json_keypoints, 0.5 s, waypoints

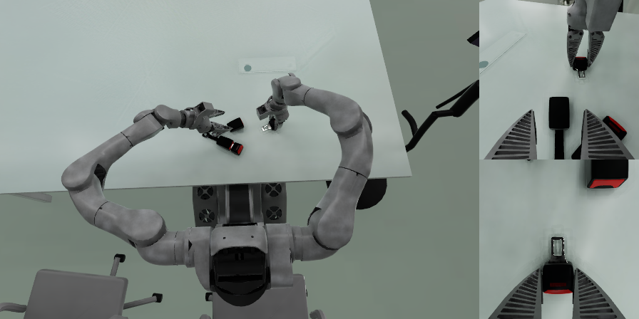R 551 -177 25, 0 0 -100, 94 35 0, 49. L 538 49 102, 26 -66 -71, -93 -37 0, 75. Camera -6 -11 1284, 29 0 -96, -3 -100 -1
{"right": {"points": [551.1, -176.7, 145.5, 519.2, -188.8, 25.4, 583.7, -164.4, 25.6]}, "left": {"points": [506.3, 128.1, 187.3, 493.7, 31.7, 102.5, 581.5, 66.7, 102.4]}}

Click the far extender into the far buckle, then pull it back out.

{"right": {"points": [551.0, -176.6, 145.4, 506.4, -193.6, 25.2, 596.4, -159.5, 25.5]}, "left": {"points": [506.6, 128.1, 188.4, 493.3, 31.5, 103.6, 582.3, 66.7, 103.6]}}
